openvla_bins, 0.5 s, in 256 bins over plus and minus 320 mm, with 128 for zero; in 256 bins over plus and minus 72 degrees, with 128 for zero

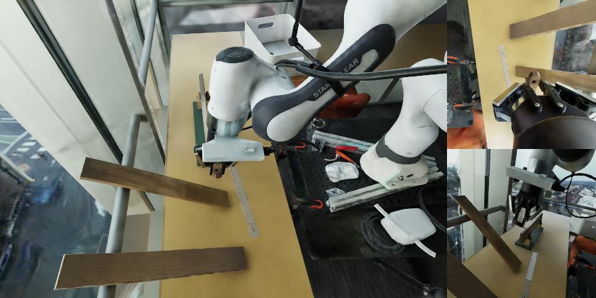R -19 60 693, -12 70 71, -98 2 -18, 31. Camera 827, 0 -60 -80

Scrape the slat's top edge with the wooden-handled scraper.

126 114 141 122 128 127 0
